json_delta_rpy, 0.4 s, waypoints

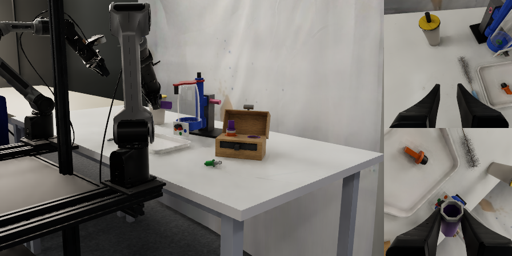R 293 11 154, 55 39 -74, 32 72 62, 28. L 245 278 248, 67 -4 -74, -9 -100 -3, 25. Camera -523 -1103 349, 65 73 -20, 75 -66 0

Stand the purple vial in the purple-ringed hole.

{"right": {"position": {"x": 35.0, "y": -57.9, "z": 35.9}, "rotation": {"roll": 20.6, "pitch": 8.5, "yaw": -20.9}, "grip": 0.00}, "left": {"position": {"x": 0.1, "y": -0.2, "z": -0.2}, "rotation": {"roll": 0.0, "pitch": 0.0, "yaw": -0.1}, "grip": 0.26}}
